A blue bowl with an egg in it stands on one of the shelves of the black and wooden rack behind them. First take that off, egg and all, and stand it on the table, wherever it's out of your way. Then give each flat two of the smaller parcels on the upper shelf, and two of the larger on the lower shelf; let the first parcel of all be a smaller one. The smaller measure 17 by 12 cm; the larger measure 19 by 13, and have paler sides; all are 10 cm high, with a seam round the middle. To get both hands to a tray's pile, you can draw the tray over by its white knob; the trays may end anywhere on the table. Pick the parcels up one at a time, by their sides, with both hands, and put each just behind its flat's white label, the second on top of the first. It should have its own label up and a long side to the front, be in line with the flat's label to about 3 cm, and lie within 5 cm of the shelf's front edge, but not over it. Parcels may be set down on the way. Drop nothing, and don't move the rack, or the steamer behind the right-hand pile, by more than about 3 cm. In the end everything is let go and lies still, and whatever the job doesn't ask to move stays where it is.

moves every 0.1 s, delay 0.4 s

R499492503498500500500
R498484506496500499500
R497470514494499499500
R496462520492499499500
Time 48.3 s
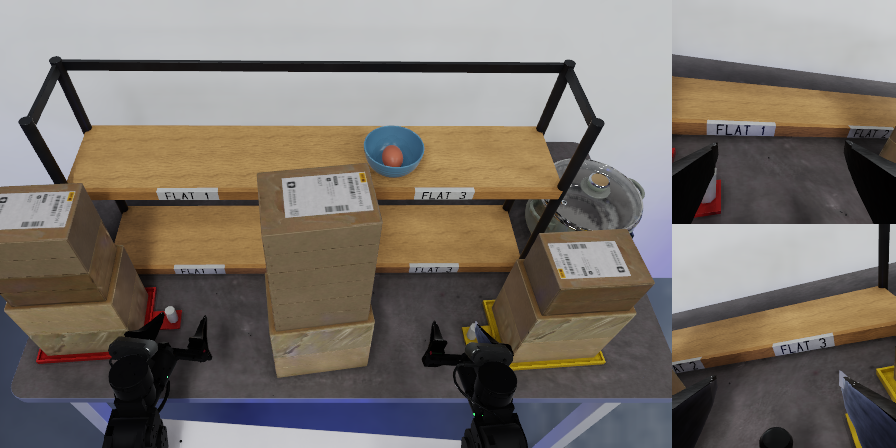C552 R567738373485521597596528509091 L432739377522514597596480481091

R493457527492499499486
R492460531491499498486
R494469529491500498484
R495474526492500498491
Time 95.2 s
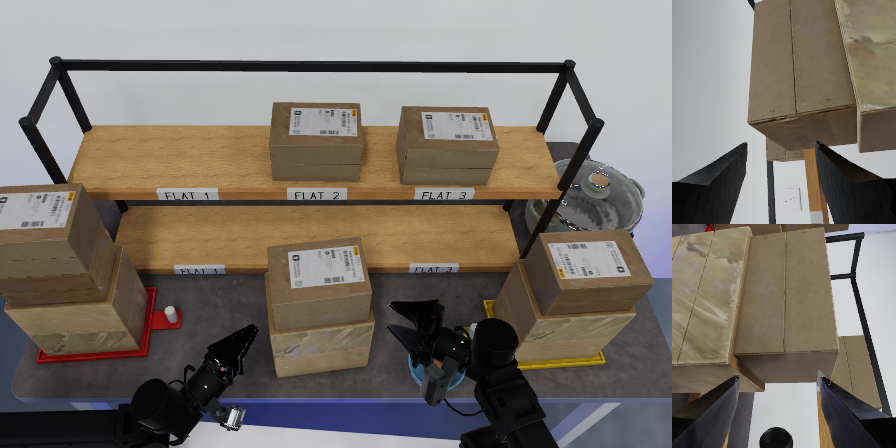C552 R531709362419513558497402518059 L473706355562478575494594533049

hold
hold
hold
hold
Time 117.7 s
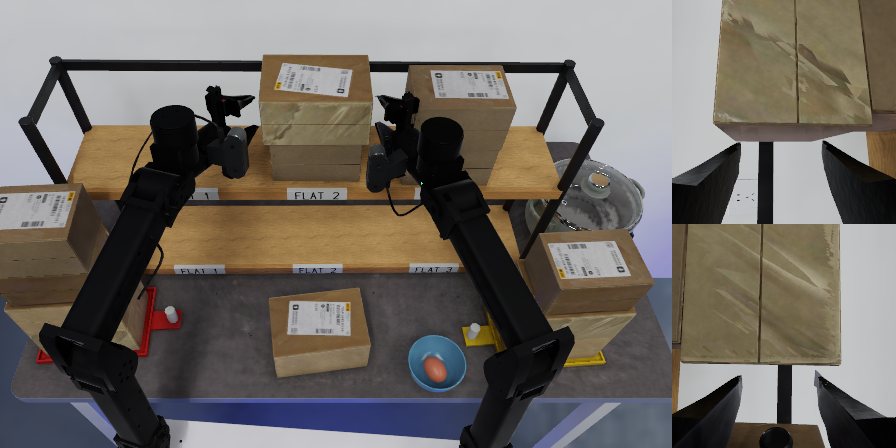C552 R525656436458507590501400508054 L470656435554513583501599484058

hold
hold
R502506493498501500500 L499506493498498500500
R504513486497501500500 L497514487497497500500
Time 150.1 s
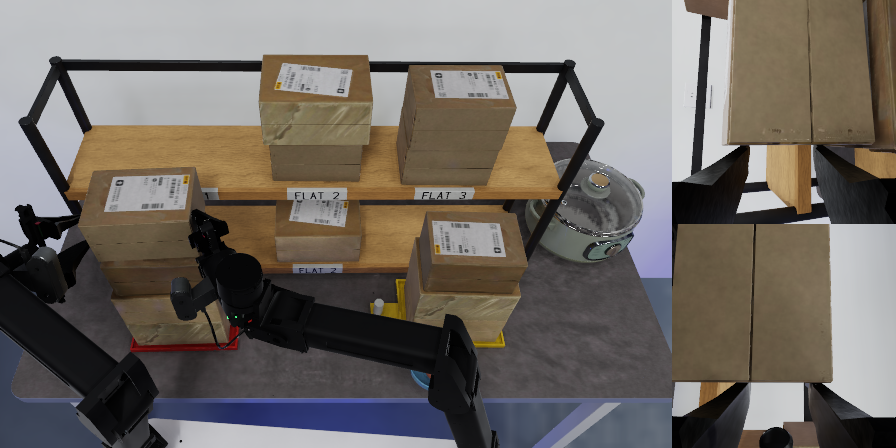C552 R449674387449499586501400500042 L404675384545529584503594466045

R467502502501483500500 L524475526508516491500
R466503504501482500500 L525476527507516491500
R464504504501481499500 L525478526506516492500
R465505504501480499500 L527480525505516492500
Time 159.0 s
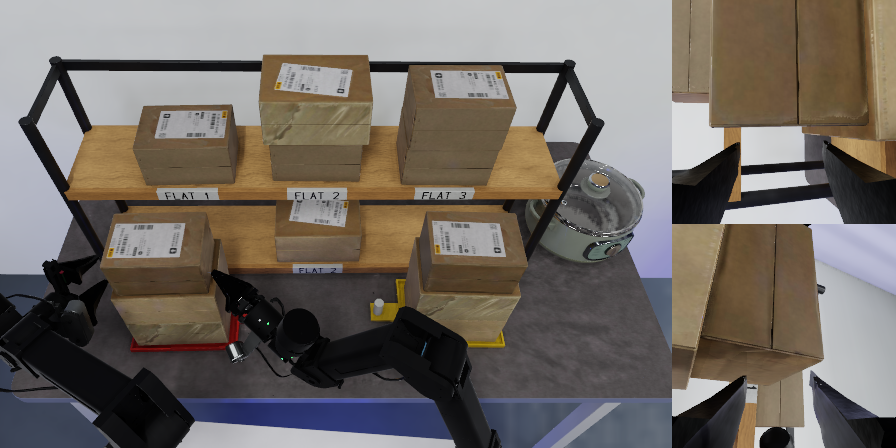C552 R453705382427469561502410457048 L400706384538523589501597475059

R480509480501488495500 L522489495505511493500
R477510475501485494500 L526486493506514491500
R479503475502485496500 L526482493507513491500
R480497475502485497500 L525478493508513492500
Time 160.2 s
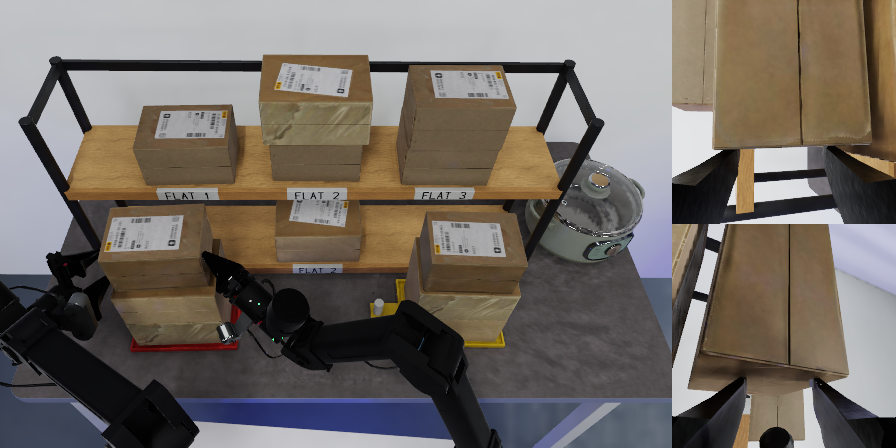C552 R448700387426470560503409458048 L404701384540523589502596474059

R479503473502485497500 L524481494509513494500
R479503473502485497500 L524481494509513494500
R479503473502485497500 L524481494508514494500
R479504473502485496500 L524482494508514493500
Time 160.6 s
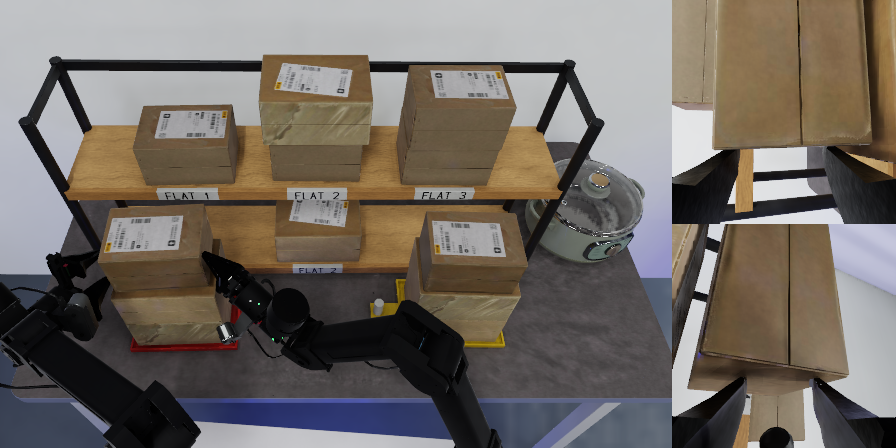C552 R448700387426470560502409458048 L404701384539523589503597474059

R479504473502486496500 L524483494508513493500
R479504474503486496500 L524482494509513493500
R479503474503486496500 L524482494509513493500
R479494475503487497500 L525472496509513493500
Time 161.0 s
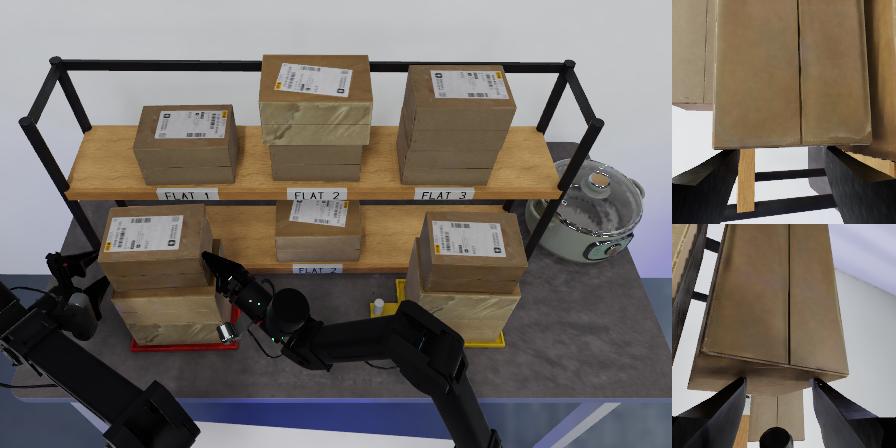C552 R448700387425470560503409458048 L404701384540523589502596474059

R479486477502488497500 L526463498509514493500
R480473481502490498500 L529449500508515494500
R480466483502492497500 L531442502507516494500
R480459484502493497500 L534435502506516493500
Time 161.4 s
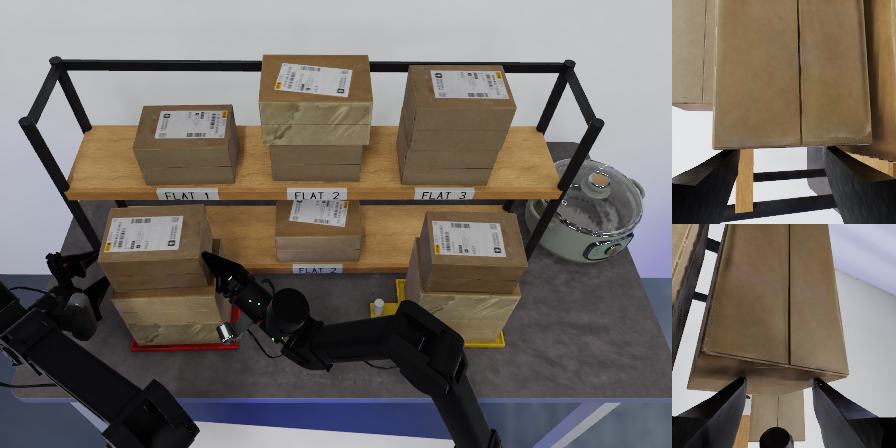C552 R448700387425470560503409458048 L404701384540523589503597474059

R479457485502493497500 L535433502506516493500
R479457484502493496500 L537432501505516494500
R479458484502493496500 L538432500505517494500
R478461486502493495500 L540435500504517494500
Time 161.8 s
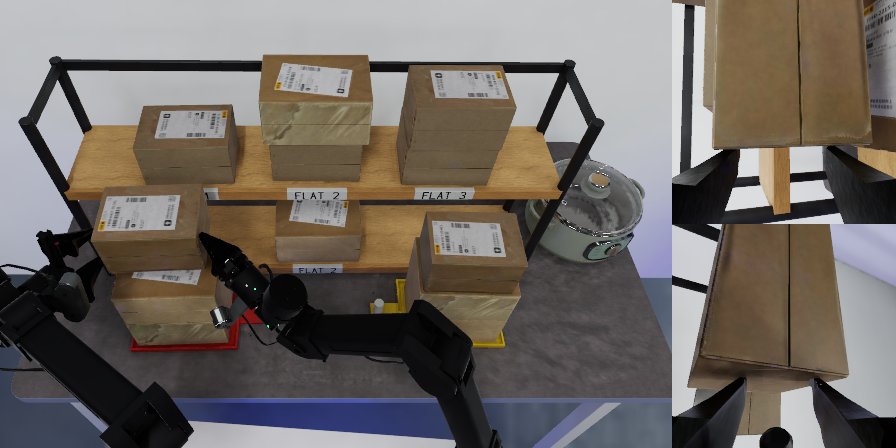C552 R449687390430467563504410456048 L404687387541522589501597476059

R477464488502493494500 L541438501504517495500
R475475493502491494500 L540449505504518495500
R472486497502490494500 L539459508503518495500
R469499503502489493500 L537472514503519495500
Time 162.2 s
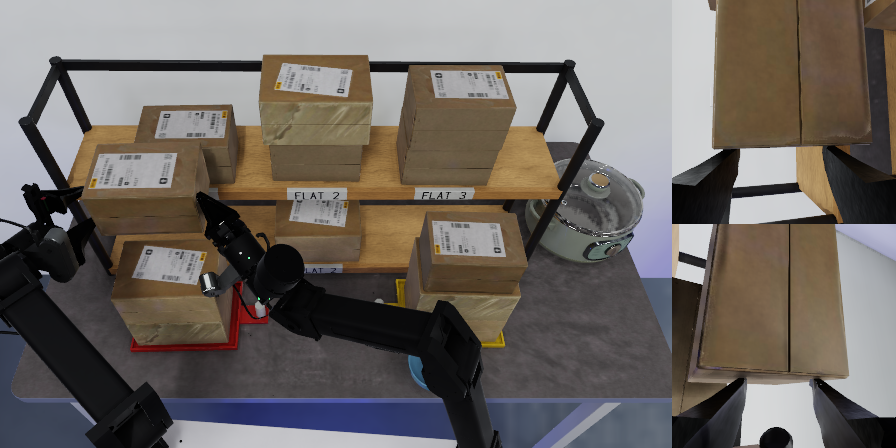C552 R452665394439463570503410456048 L407666392542521588501597477059

R467504507502488493500 L537478517503520496500
R466510509502487493500 L536483519504520496500
R465513508502486493500 L536485519505520496500
R464514508502486494500 L537486519505520497500
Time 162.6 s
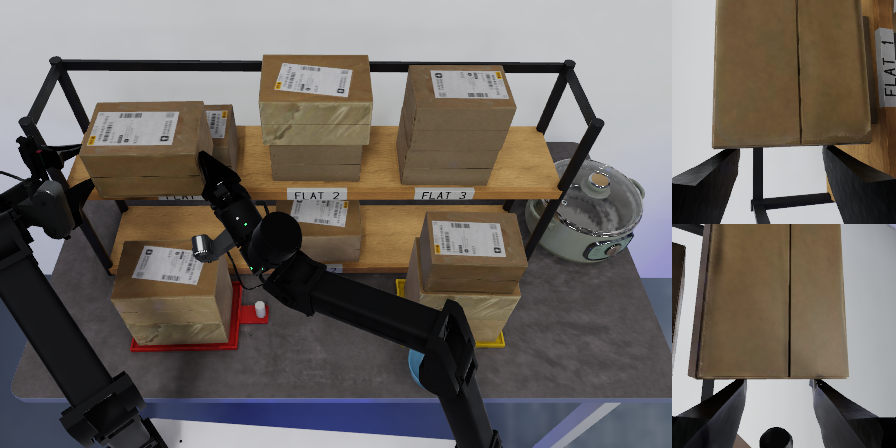C552 R454651402447461576502410456048 L409652401544521587501597476059

R463515508502485494500 L537487519506519498500
R463518508502485493500 L538490519505519498500
R463518507502484493500 L538491519505519497500
R462519500502483492500 L537492513505519497500
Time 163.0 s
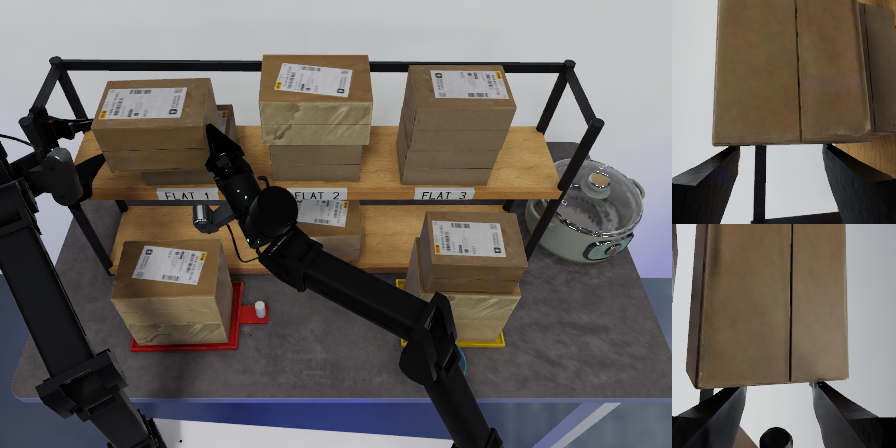C552 R456649415454461580500410456048 L411651414549522585503596474059

R460520494503482492500 L536493507506518498500
R459521484503482492500 L534494497506517498500
R458523478503481492500 L533497490506516498500
R461520478502483493500 L528497490505514499500
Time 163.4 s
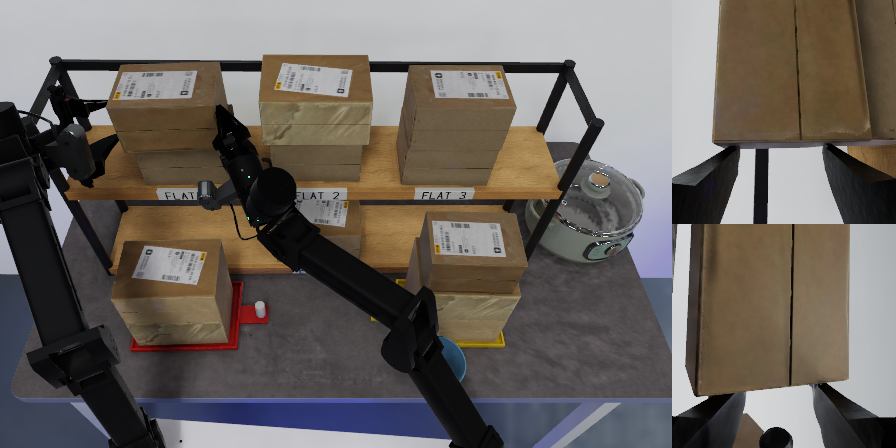C552 R457651428459460582500410456048 L413653426552522583502596473059

R466516480501485493500 L525496492504512499500
R474511485500489494500 L517498497502507500500
R481508490500493496500 L511500500501504500500
R486506493500495497500 L506501503501502501500
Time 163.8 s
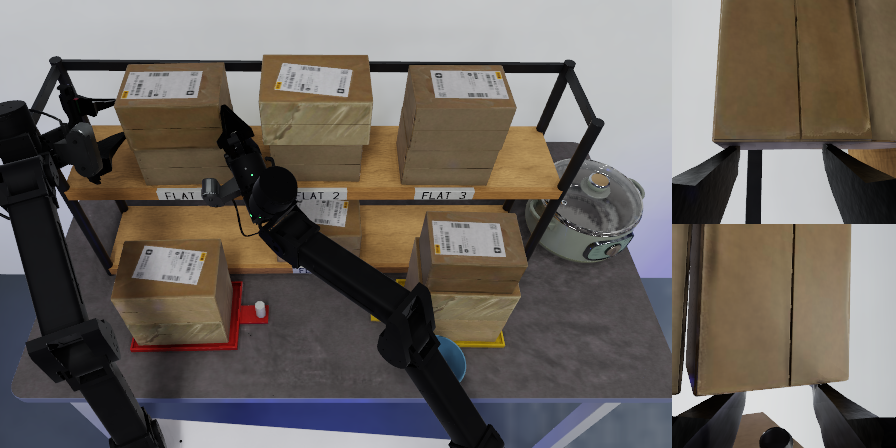C552 R458655431460459582500410456048 L413656430553521582502597474059

R485506493500495497500 L507501502
R490505494499496497500 L503501503501502501500
R494504495499497498500 L500501503500501501500
R496503496499498499500 L498502503
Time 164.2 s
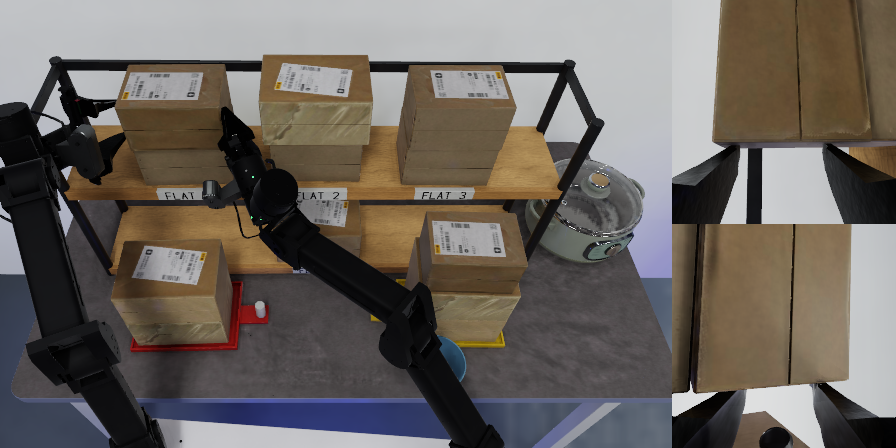C552 R458656431460460582501410456048 L413656430551521583501597475059

R499502497 L496502502500500501500
R501501498500499500500 L494502503501499501500
R503499499 L494502503501498501500
R505498500500501501500 L492501504
